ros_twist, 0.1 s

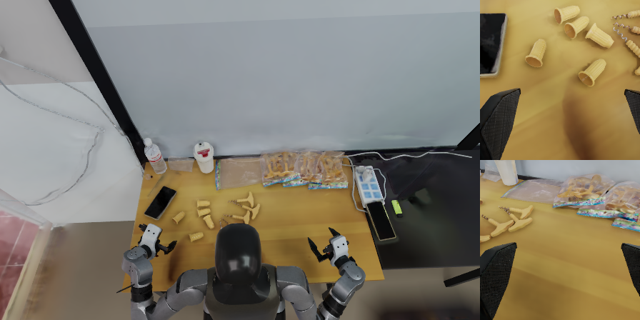R 170 -277 181, 89 38 -26, 39 -92 -2, 82. L 192 276 158, 66 -35 -67, -46 -89 1, 82. Camera -163 -10 1152, 57 1 -82, -2 -100 -2

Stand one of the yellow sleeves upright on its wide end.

right_twist: {linear: {x: 0.000, y: 0.000, z: 0.000}, angular: {x: 0.00, y: 0.00, z: 0.00}}
right_gripper: {position: 0.082}
left_twist: {linear: {x: 0.037, y: -0.010, z: -0.042}, angular: {x: 0.13, y: 0.26, z: -0.18}}
left_gripper: {position: 0.082}
